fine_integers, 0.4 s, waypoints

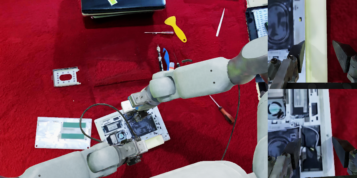R 313 -13 21, -4 43 -90, 100 6 -2, 52. L 169 -9 35, 2 -40 -91, -100 -6 1, 45. Camera 130 24 1329, 20 -6 -98, -30 -95 0
31266,-1340,2114,-19127,-20135,-4139,5249,16854,-920,3514,20565,-19294,4287,4487

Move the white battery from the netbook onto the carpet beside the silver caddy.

30983,-1235,2131,-19075,-20129,-4102,2994,17059,-927,3544,20571,-19296,4324,1473
